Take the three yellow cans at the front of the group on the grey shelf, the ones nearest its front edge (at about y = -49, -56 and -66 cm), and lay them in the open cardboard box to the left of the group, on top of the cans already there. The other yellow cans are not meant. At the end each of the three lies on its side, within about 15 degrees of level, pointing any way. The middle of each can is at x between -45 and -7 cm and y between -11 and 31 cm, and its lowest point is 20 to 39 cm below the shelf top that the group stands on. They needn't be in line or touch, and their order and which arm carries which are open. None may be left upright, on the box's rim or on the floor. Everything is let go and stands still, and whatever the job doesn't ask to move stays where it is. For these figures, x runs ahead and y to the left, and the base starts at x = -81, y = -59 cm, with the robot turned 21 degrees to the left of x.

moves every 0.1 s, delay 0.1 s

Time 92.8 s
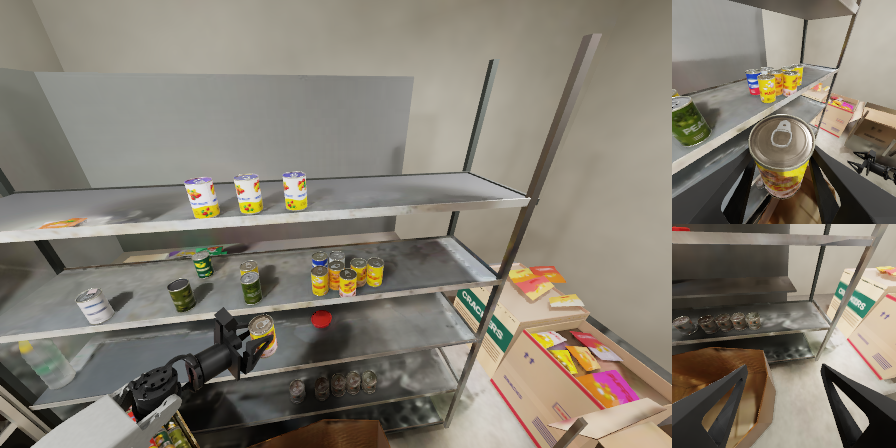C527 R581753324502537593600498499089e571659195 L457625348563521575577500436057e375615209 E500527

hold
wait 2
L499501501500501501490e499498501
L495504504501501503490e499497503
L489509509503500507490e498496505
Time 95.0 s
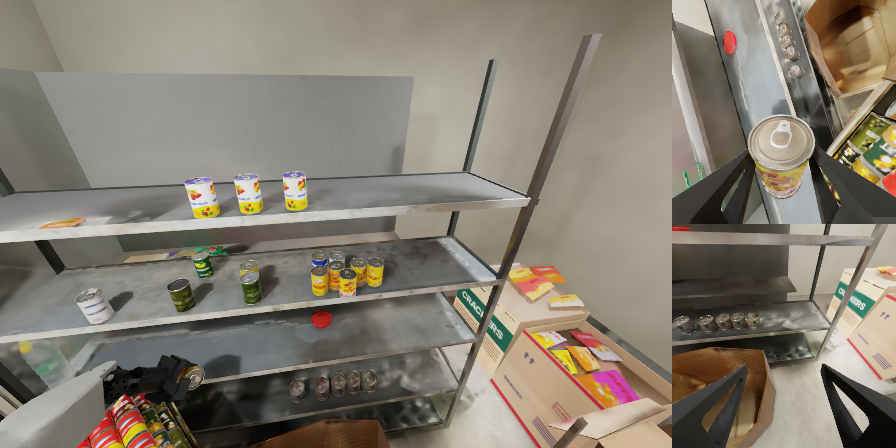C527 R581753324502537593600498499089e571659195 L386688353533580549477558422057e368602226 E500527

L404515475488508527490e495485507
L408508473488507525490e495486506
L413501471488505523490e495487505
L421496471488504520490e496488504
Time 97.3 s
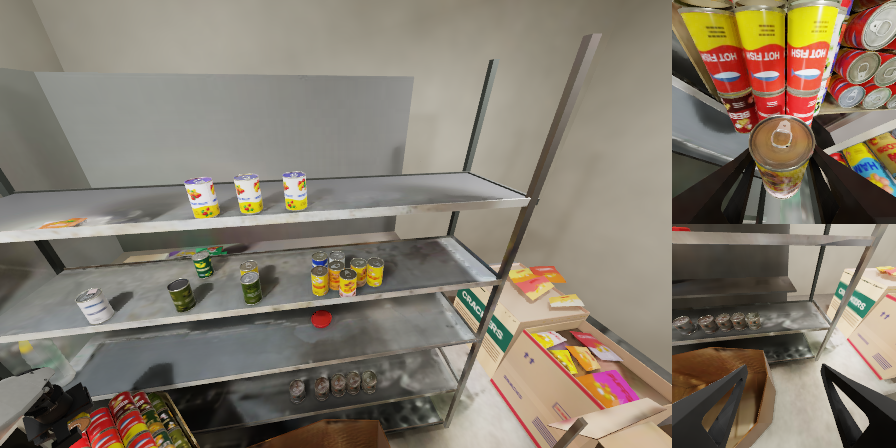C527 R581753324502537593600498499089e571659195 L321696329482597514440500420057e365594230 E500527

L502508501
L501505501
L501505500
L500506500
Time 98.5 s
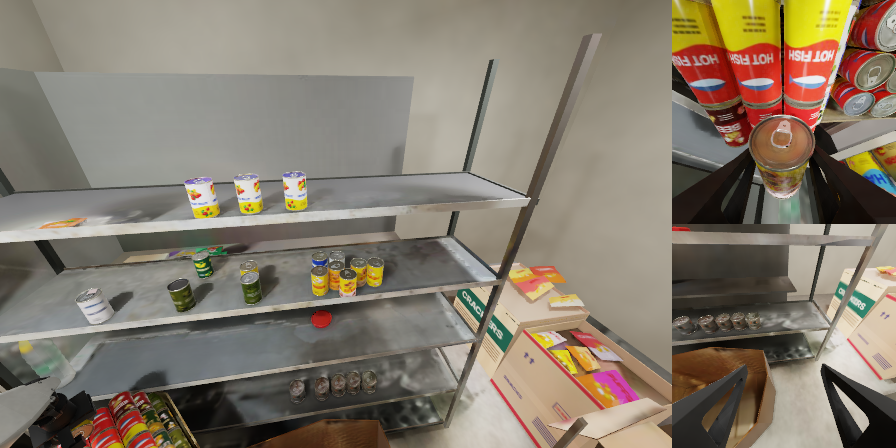C527 R581753324502537593600498499089e571659195 L320704328482597514440500420057e368599233 E500527

L502508501e502500507
L500502503
L500500505
L500504502
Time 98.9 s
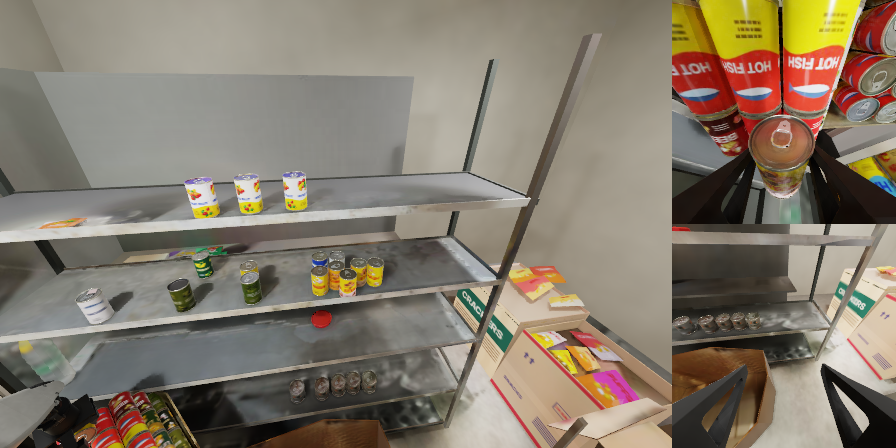C527 R581753324502537593600498499089e571659195 L320707328482597514440500420057e369600234 E500527

L500507502
L502508502
L502509500
L503508499
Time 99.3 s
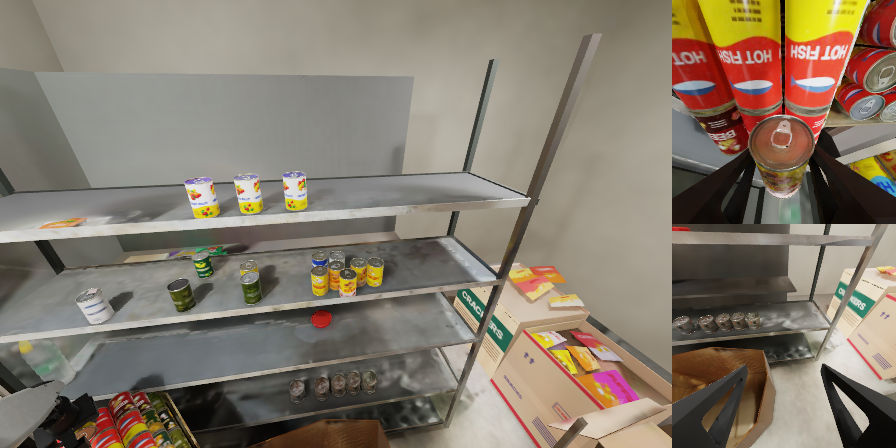C527 R581753324502537593600498499089e571659195 L319707329482597515440501420057e370601235 E500527

L500500500
L500500500500500500490
hold
L502502499
L501502499500500500519
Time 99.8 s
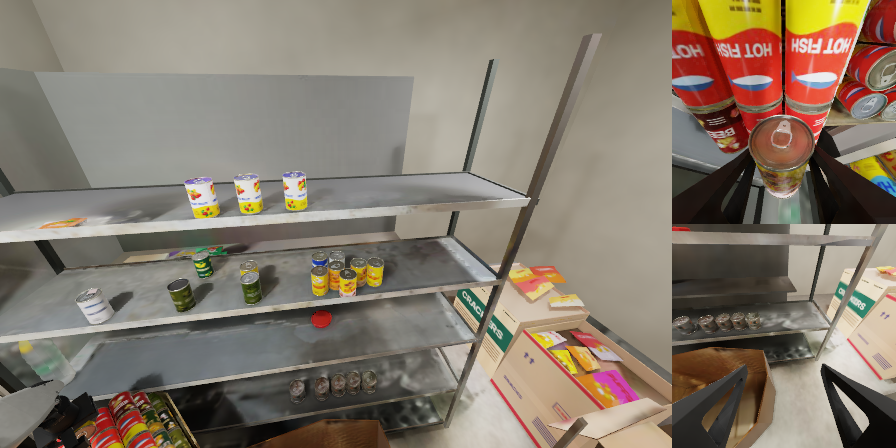C527 R581753324502537593600498499089e571659195 L318707330482597515441501420057e370601236 E500527

L501502499500500500519
L501501499499500500517
L502501499
L502501500
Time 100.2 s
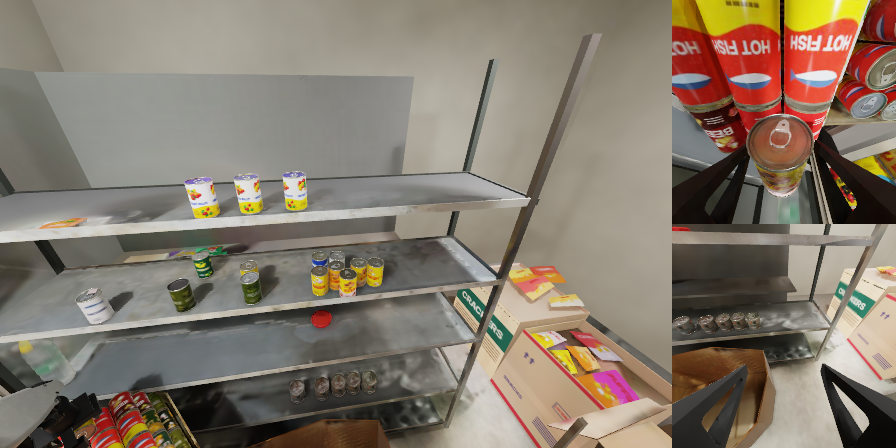C527 R581753324502537593600498499089e571659195 L318708330481597515441501419074e370602236 E500527

hold
hold
L500483499
L500467500
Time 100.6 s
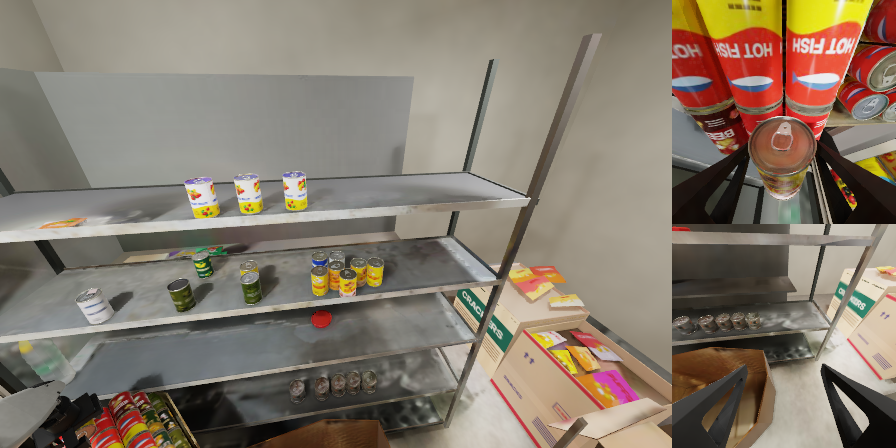C527 R581753324502537593600498499089e571659195 L319707329481597514441500419074e369600235 E500527

L498456500
L494453499
L496455499
L498459498
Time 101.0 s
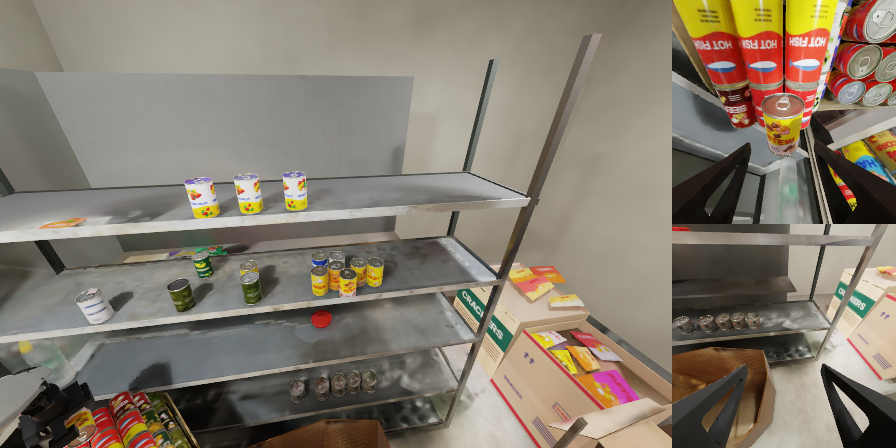C527 R581753324502537593600498499089e571659195 L318690329481597515441501419074e364591231 E500527

L499475499
L499490500
L502500499
L503502498
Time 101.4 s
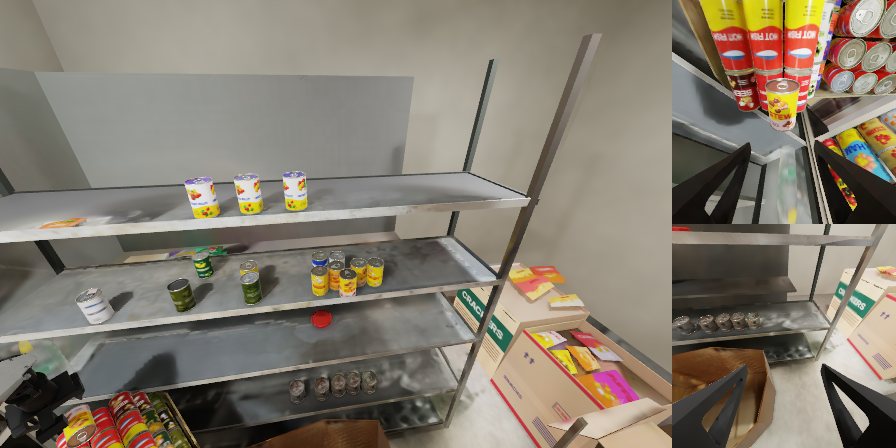C527 R581753324502537593600498499089e571659195 L317683330481597515441501419074e362585229 E500527

L502501498
hold
hold
hold
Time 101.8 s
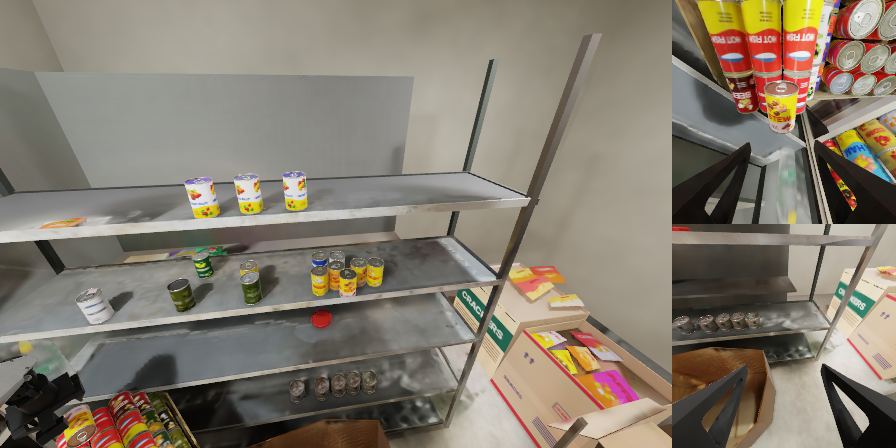C527 R581753324502537593600498499089e571659195 L317684329481597515441501419074e362586229 E500527

hold
L504499502501500499500e500499499
L513501507503499497500e500500500
L527503515506498493500e501502500
L542503524509497489500e502505501
L557503530511497485500e503508500
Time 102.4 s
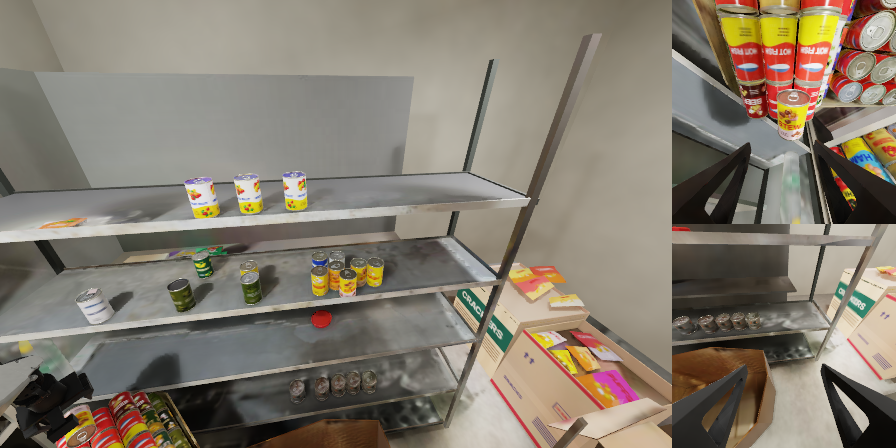C527 R581753324502537593600498499089e571659195 L327685334489597520444511418074e362587228 E500527

L569503532512496482500e504510500
L577500533513494480500e504511500
L584495533513493478500e505512500
L589488533512492475500e505513499
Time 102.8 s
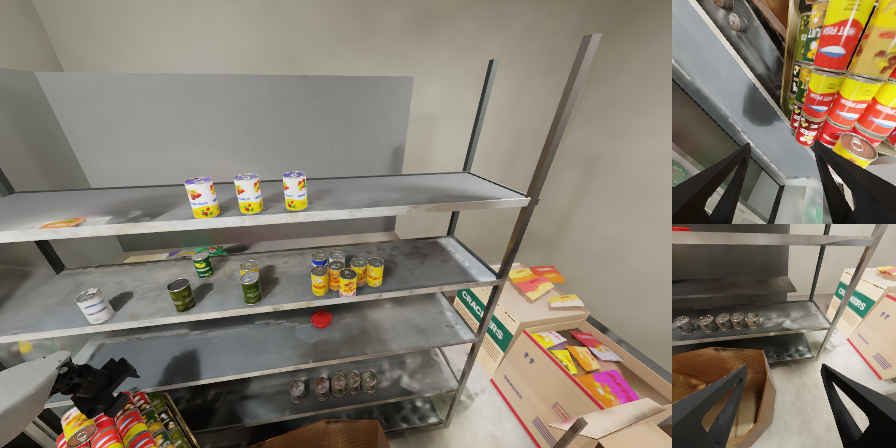C527 R581753324502537593600498499089e571659195 L353685346510593536456536418074e363590228 E500527

L591482531511491473500e506514499
L591475528510490472500e506515498
L590469522508489471500e506515496
L587465517506488470500e507516495
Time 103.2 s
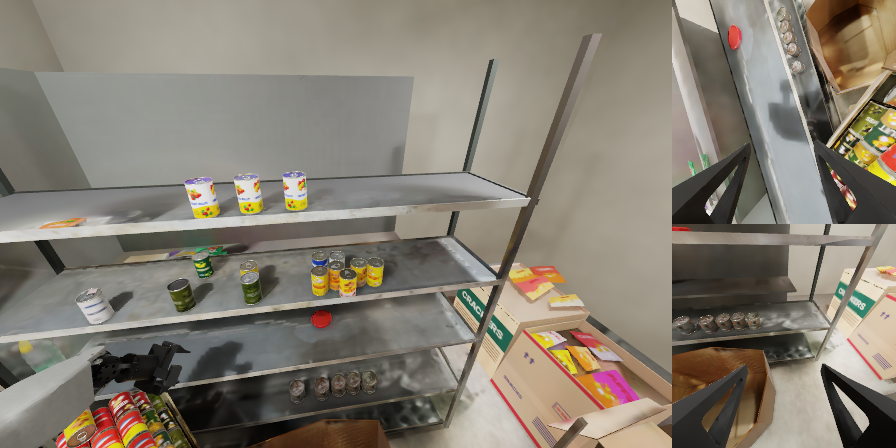C527 R581753324502537593600498499089e571659195 L394673359541573554492562422074e366597228 E500527

L583463511503488469500e507516494
L577461506501489469500e507516494
L571459501499489471500e507515493
L564458497496490472500e507514492
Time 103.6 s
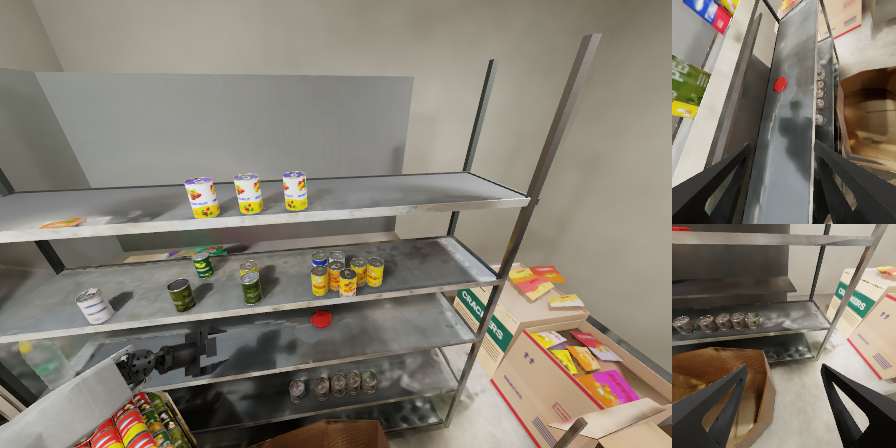C527 R581753324502537593600498499089e571659195 L425656363558550565534558426074e368603225 E500527

L558459492494492473500e507514492
L551461490493493474500e507513492
L546464488492494476500e507512492
L541468486492496479500e507511492
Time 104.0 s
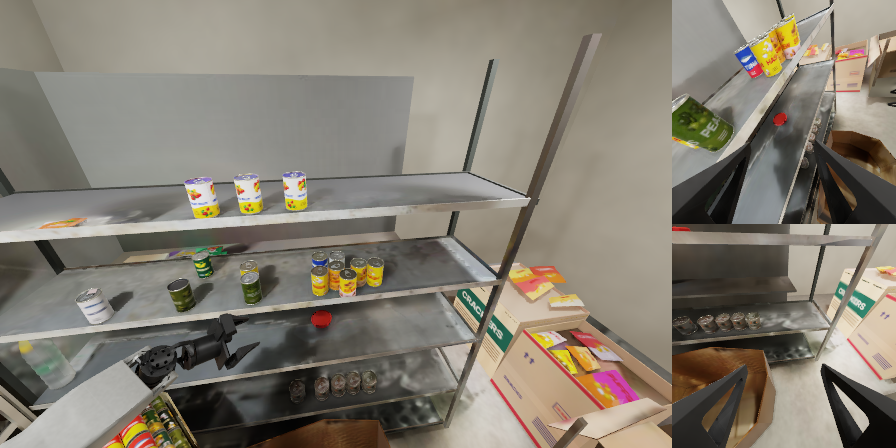C527 R581753324502537593600498499089e571659195 L447639360567532567559532426074e371608222 E500527

L535470485492497481500e506510492
L530474485492497484500e505508493
L524479486493498487500e504507494
L519483488494500489500e504505495
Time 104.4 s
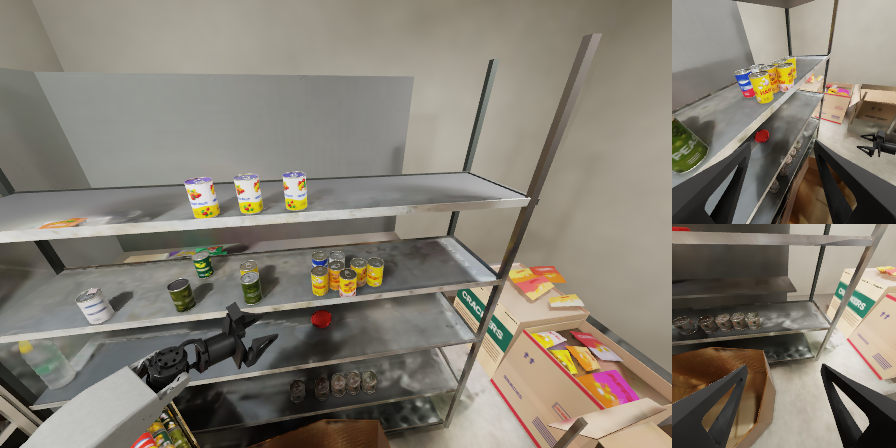C527 R581753324502537593600498499089e571659195 L459628354571523566567508426074e373611220 E500527

L512487492495499492500e503504497
L507492496497499496500e502502498
L503496499e501500499
hold
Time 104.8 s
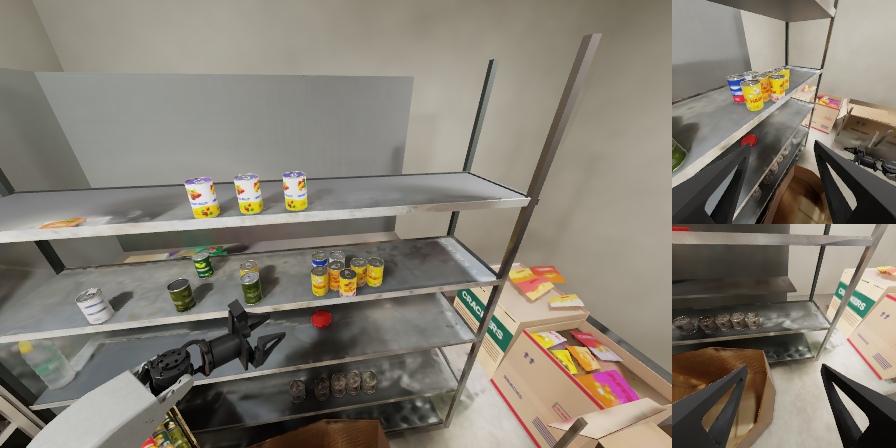C527 R581753324502537593600498499089e571659195 L463625351573520566567500426074e375614219 E500527

L498499501
L498499501
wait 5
L505500514500496500500
L511502528500492500500
L518498536501491499500
L511496524501495499500
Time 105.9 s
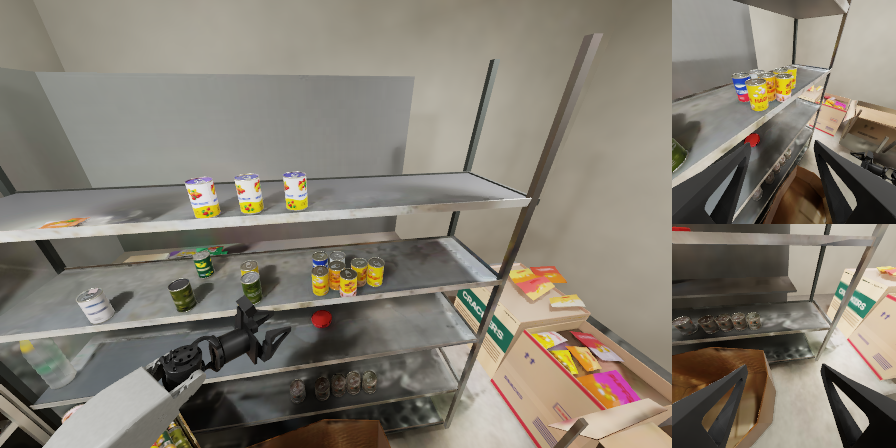C527 R581753324502537593600498499089e571659195 L467626359566521572574499432074e379619223 E500527

L509495523502495500500
L509500529501492501500
L515500536501490500500
L514497522501495498500
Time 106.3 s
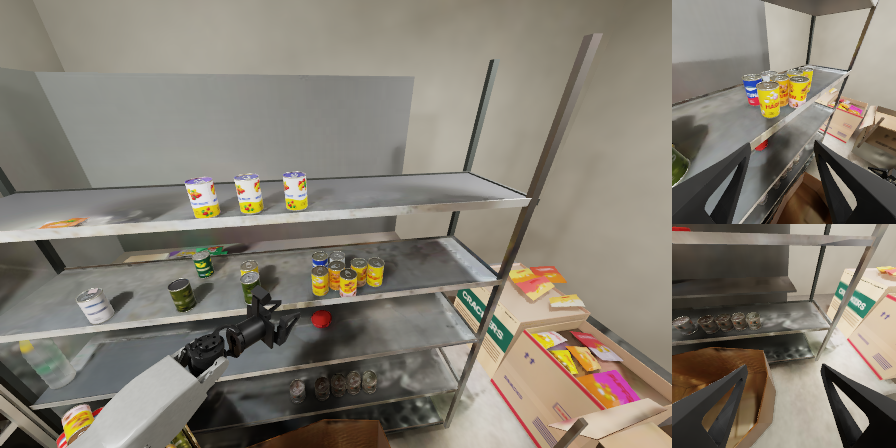C527 R581753324502537593600498499089e571659195 L470627370558521579580500441074e387627231 E500527

L512497523501495499500
L509501530500492500500
L513500534500491500500
L515496521501496499500
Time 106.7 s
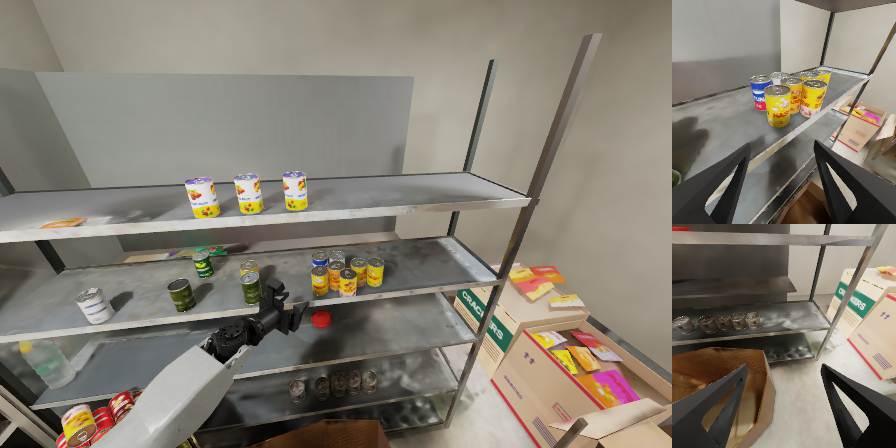C527 R581753324502537593600498499089e571659195 L473628379551521584585500448074e395633237 E500527

L511497517501497500500
L505500518501495500500
L504502518500495500500
L510500513500497500500
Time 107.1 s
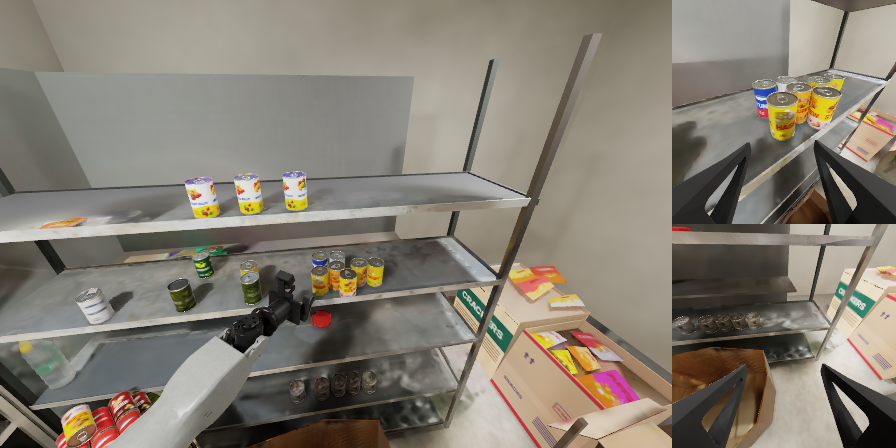C527 R581753324502537593600498499089e571659195 L477628387545520587589499454074e403637244 E500527

L507500511
L504499510501498500500
L503499509
L503499508500498500500
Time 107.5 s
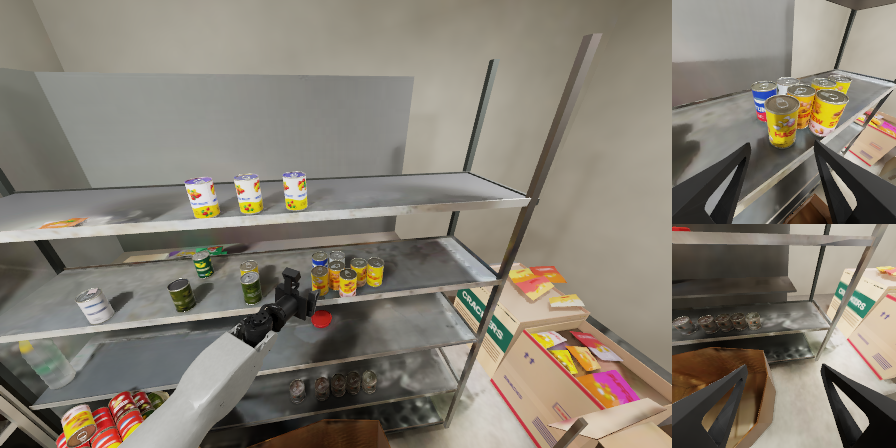C527 R581753324502537593600498499089e571659195 L479629390543520588590500457074e407638247 E500527

L505499508500498500500
L505499508
L503499505
L501499502
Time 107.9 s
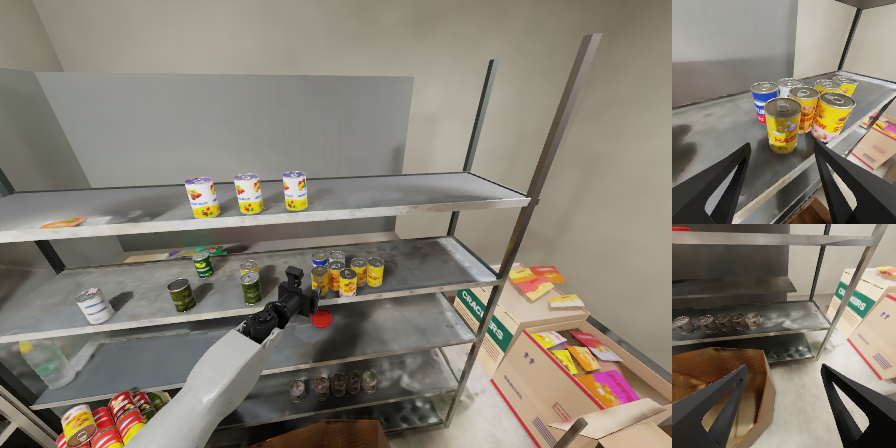C527 R581753324502537593600498499089e571659195 L480629393541520589591499459074e410639249 E500527

L501498501
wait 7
L504501510500499500500
L507502519501498500500
L511502525
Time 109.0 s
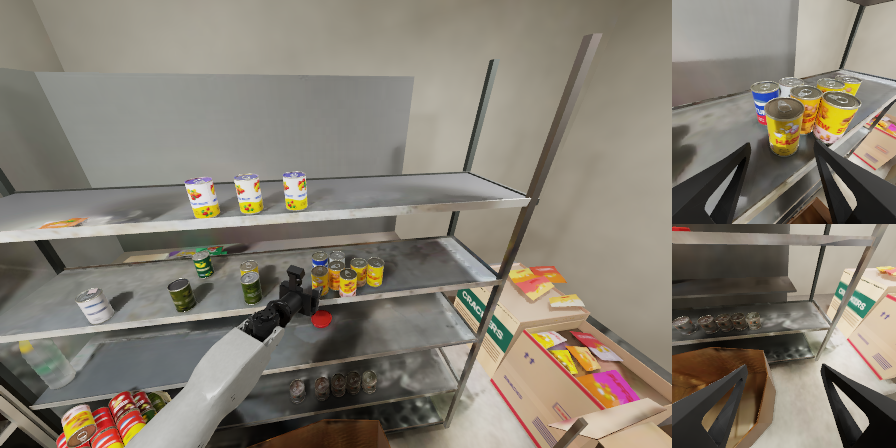C527 R581753324502537593600498499089e571659195 L481631395540521589591500459074e411639251 E500527

L512499525
L510499523
L508499520
L506499514
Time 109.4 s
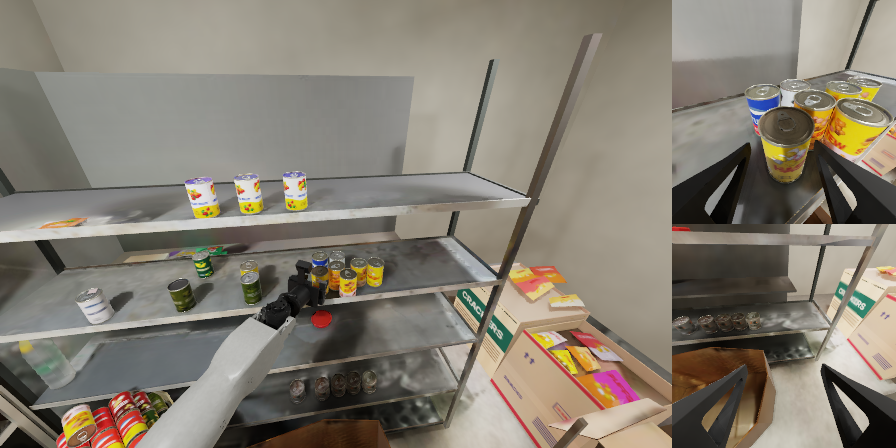C527 R581753324502537593600498499089e571659195 L485632404538520590592500461074e418639258 E500527

L504499509
L502498504500500500460
L501498501500500500460
L500498500500500500460
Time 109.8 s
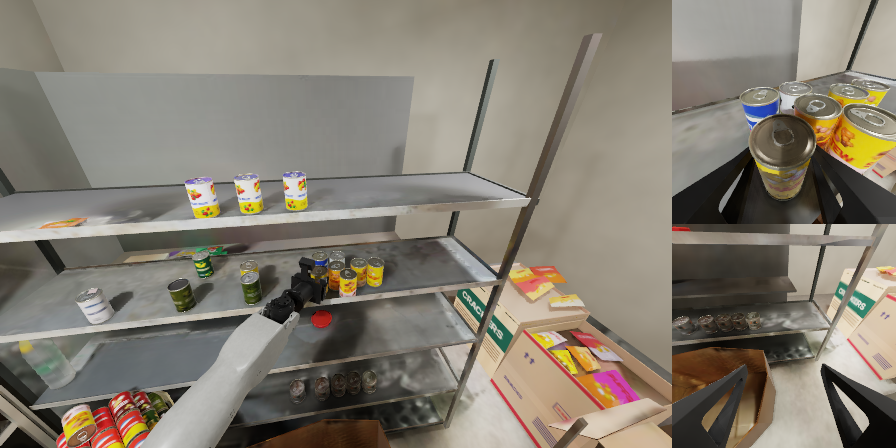C527 R581753324502537593600498499089e571659195 L486633407539520590592500460058e420639261 E500527

L500498500500500500460
L500498500500500500460
L500498500500500500460
L501495500
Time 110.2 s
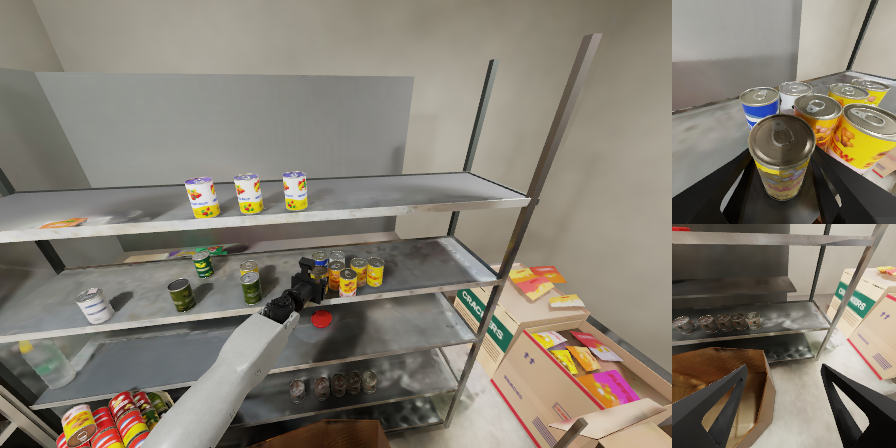C527 R581753324502537593600498499089e571659195 L486633407539520590592500460058e420638261 E500527

L500494500
L499482499
L499471497
L494471484
L487474474503500499490
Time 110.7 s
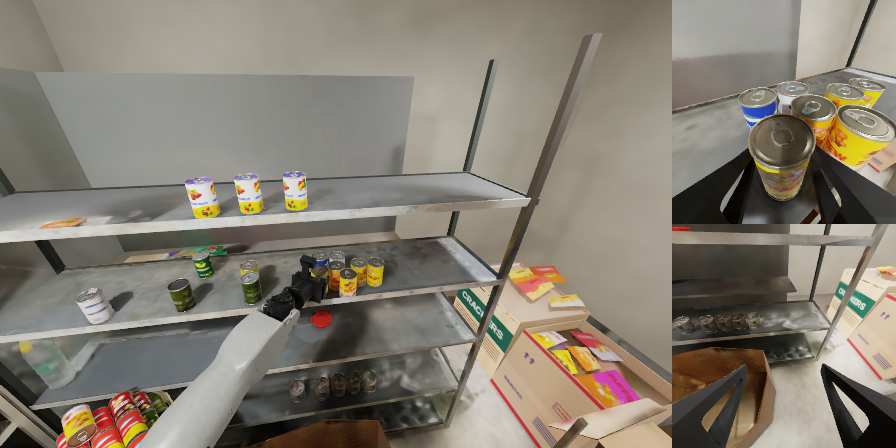C527 R581753324502537593600498499089e571659195 L487629406539523589592500460058e419638260 E500527

L483485467
L488499477
L490501477
L488495472
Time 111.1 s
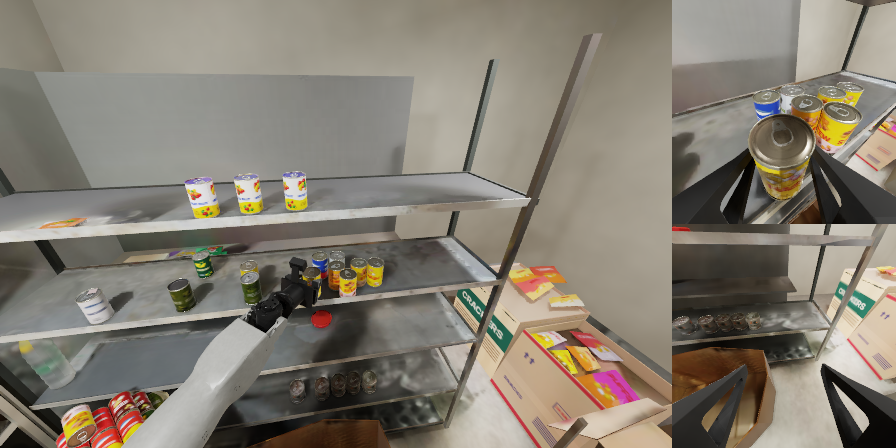C527 R581753325502537593600498499089e571659195 L481626395538523590592500461058e410638251 E500527

L486492465
L488497478
L490498478
L488494472
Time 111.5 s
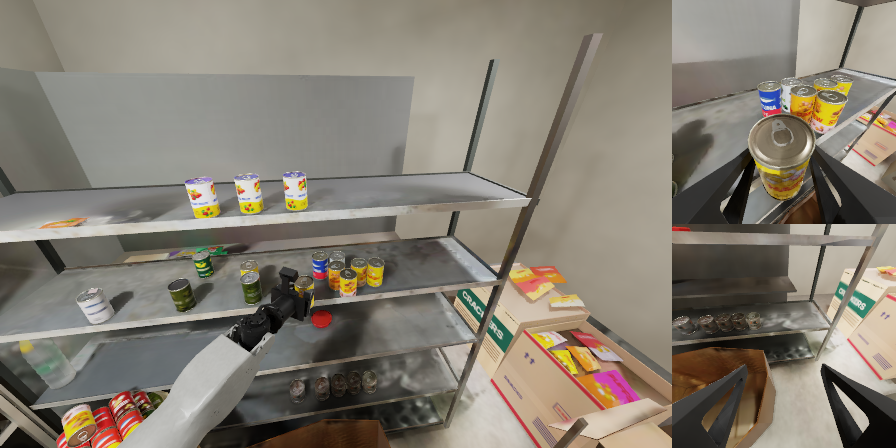C527 R581753324502537593600498499089e571659195 L476626385538523590592500461058e404638241 E500527

L487493467
L488498477
L492499481
L494493483
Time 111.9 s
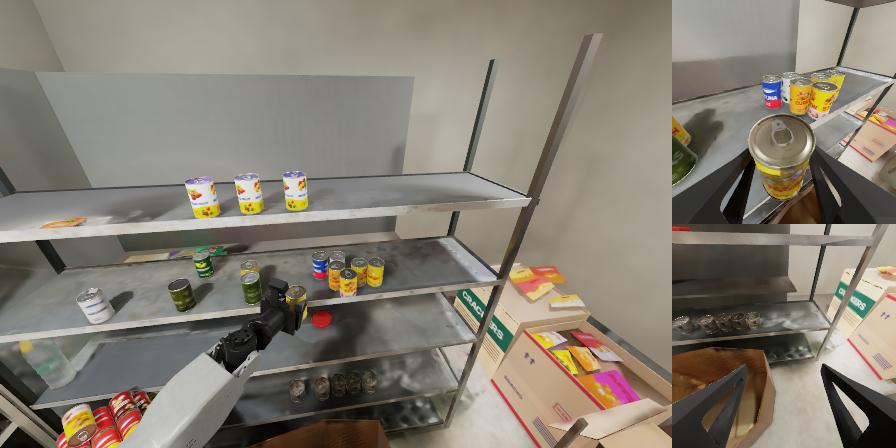C527 R581753324502537593600498499089e571659195 L472627374538523589592500460058e399637233 E500527

L494492484
L493495487
L495495489
L496493491
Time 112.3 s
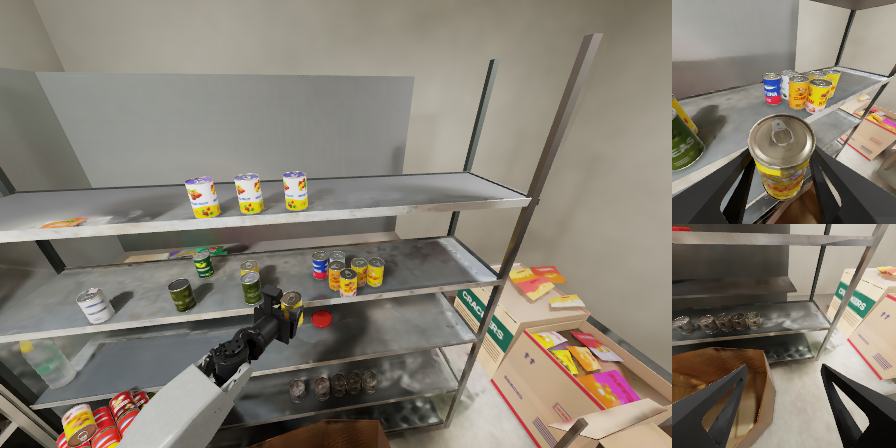C527 R581753324502537593600498499089e571659195 L470627369539523589592500460058e396636228 E500527

L497493492
L497492493
L497493493
L496493493
